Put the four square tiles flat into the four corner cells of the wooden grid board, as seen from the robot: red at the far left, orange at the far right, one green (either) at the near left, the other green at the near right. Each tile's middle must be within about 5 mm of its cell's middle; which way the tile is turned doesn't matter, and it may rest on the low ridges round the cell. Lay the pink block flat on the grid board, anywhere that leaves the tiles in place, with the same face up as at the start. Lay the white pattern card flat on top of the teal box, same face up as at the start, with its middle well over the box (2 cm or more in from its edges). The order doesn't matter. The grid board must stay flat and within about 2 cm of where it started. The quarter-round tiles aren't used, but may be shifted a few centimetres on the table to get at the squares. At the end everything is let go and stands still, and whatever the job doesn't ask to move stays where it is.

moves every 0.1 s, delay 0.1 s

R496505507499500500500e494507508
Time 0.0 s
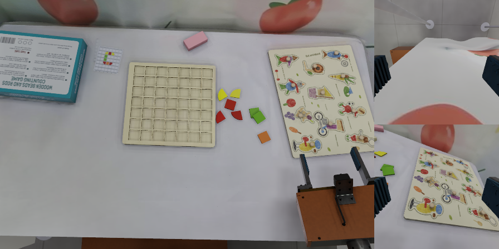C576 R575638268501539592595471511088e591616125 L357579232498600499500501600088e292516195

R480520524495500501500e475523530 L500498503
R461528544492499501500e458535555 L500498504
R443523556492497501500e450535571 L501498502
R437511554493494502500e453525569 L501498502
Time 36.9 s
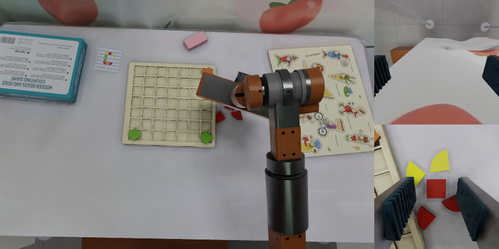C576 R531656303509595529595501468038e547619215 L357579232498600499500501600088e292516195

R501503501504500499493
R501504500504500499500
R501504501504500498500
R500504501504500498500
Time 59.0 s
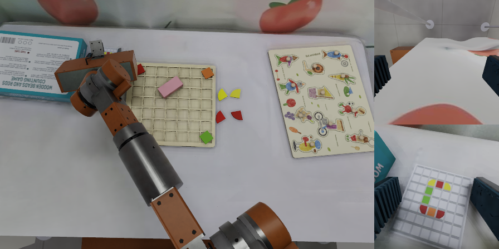C576 R451662335487573568598500519066e513593228 L357579232498600499500501600088e292516195

R500500500500500500495
R500501500500500500495
R500495500500500500505
R500490500
R500488500
R500486500
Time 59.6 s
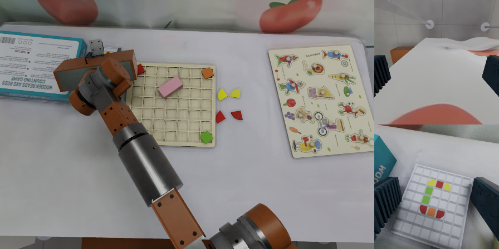C576 R451660335488573567598500518066e513594227 L357579232498600499500501600088e292516195

R500486500
R500486501
R500486500
R500486500
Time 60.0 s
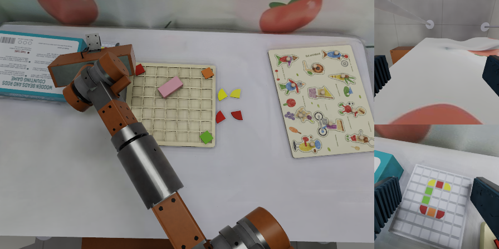C576 R452654335488573567598500518066e513595227 L357579232498600499500501600088e292516195

R499486500e504500504
R500492501e505500505
R501497502
hold
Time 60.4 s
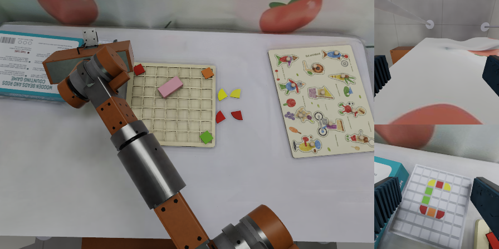C576 R451650334487573567598501518066e514595227 L357579232498600499500501600088e292516195

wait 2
R492500495500498500500e497500498
R470499482499491500500e490500491
R448496469499483500500e484499485
R438492461500480500500e481500481
R445491463501482500500e483499482
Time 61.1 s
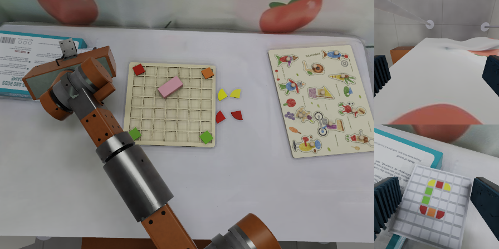C576 R437649325477574563594500535066e510595223 L357579232498600499500501600088e292516195

R464494475501488501500e489499488
R486498490500496501500e495499495
R498499498
hold
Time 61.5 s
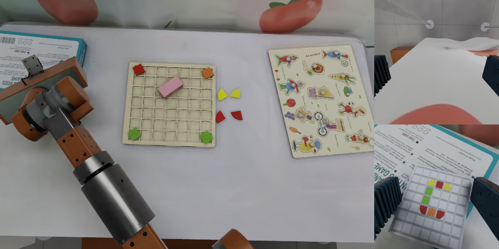C576 R424647316467573559588501548066e506595218 L357579232498600499500501600088e292516195

hold
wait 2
R500505500
R500510500
R500512500
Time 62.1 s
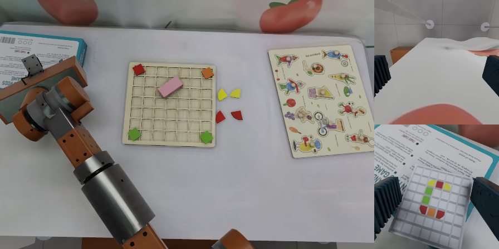C576 R423647316466573560588501548066e506595218 L357579232498600499500501600088e292516195

R500511500
R500507500
R500505500e505500507
R500505500e506500507
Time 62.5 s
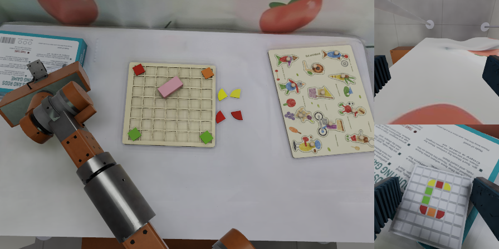C576 R423651316466573559588501548066e506595218 L357579232498600499500501600088e292516195

R502504502
R501504500
R500501500500500500523
R500500500500500500523
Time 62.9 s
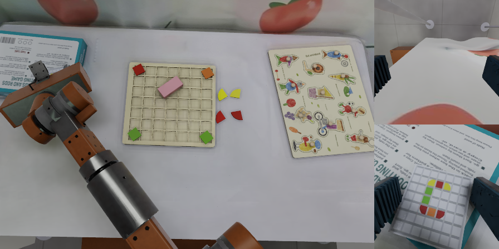C576 R423653316466573560588501548070e507595220 L357579232498600499500501600088e292516195

R500500500500500500514
hold
hold
hold
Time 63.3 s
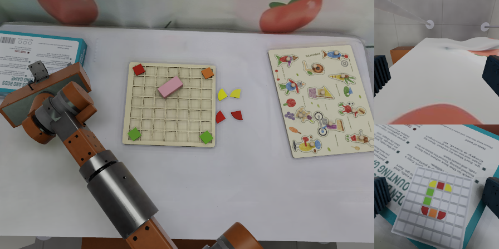C576 R423653316466573560588501548088e507595220 L357579232498600499500501600088e292516195

hold
R500496500
R500490500
R500487500
R500486500
R500486500e504499507
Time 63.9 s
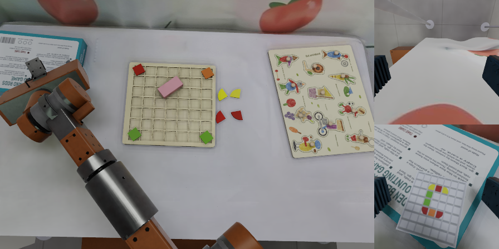C576 R423650316467573560588501548088e507595220 L357579232498600499500501600088e292516195

R499491501e505499508
R501496502
R501499500
hold
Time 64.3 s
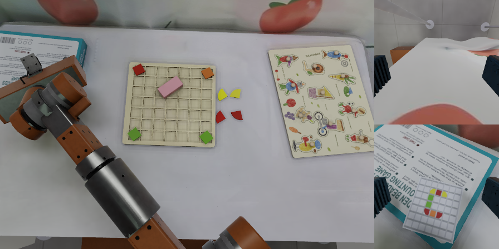C576 R423646316466573560588501548088e509595222 L357579232498600499500501600088e292516195

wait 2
R502499501e500499501
R508496502498502498500e501498503
R517491502496504497500e502497505
R524485503495504498500e506499506
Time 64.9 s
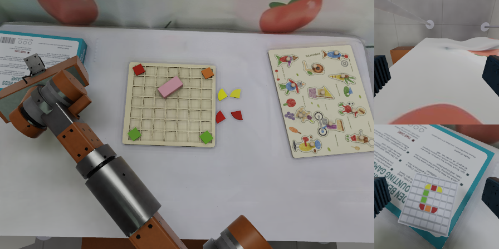C576 R426645316469575558588500547088e509595223 L357579232498600499500501600088e292516195

R530482502493505497500e507499508
R536479501492507496500e507497510
R539475498492507497500e509498510
R542474494491507497500e510499510
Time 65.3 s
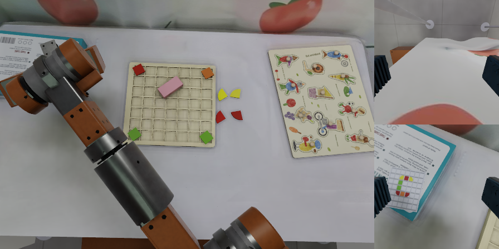C576 R438638316478582553592500540088e511594226 L357579232498600499500501600088e292516195

R544474491491508497500e509497511
R542472488491507497500e509497511
R540473485491506497500e509496511
R537475484491506498500e508496510
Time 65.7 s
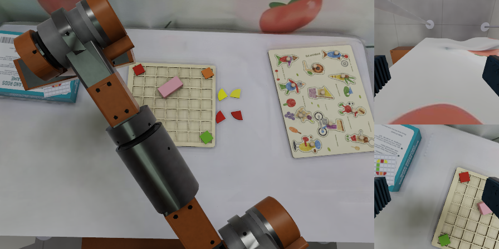C576 R460626311489591540596499528088e516593230 L357579232498600499500501600088e292516195

R532478485493505499500e507497508
R526481486494504499500e506498506
R519487488495503499500e505498505
R510492494e503499503
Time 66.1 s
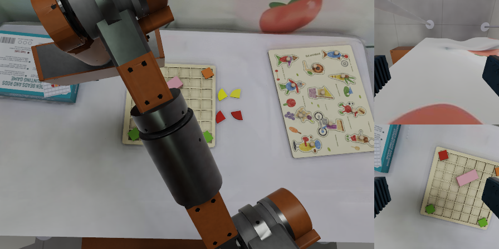C576 R473617304494595530598500521088e519592234 L357579232498600499500501600088e292516195

R504497499e501500500
hold
hold
hold
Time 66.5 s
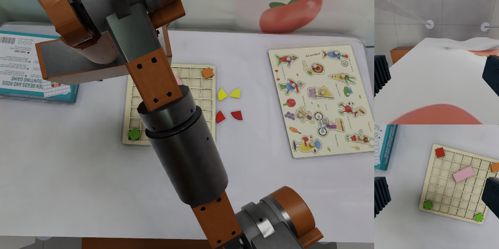C576 R474616303494595529598500520088e519592234 L357579232498600499500501600088e292516195

hold
hold
hold
hold
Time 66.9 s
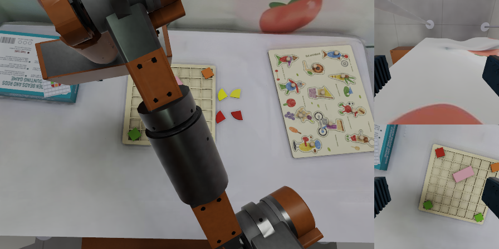C576 R474616303494595529598500520088e519592234 L357579232498600499500501600088e292516195

hold
hold
hold
hold
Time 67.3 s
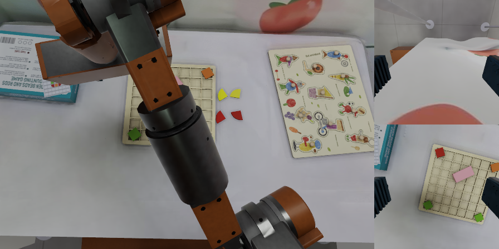C576 R474616303494595529598500521088e519592234 L357579232498600499500501600088e292516195

hold
hold
hold
hold
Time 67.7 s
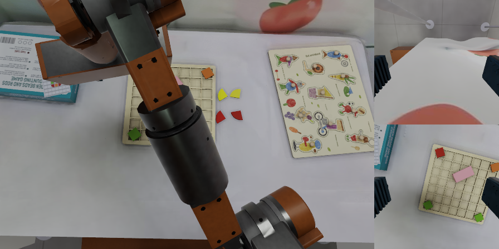C576 R474616303494595529598500521088e519592234 L357579232498600499500501600088e292516195

done
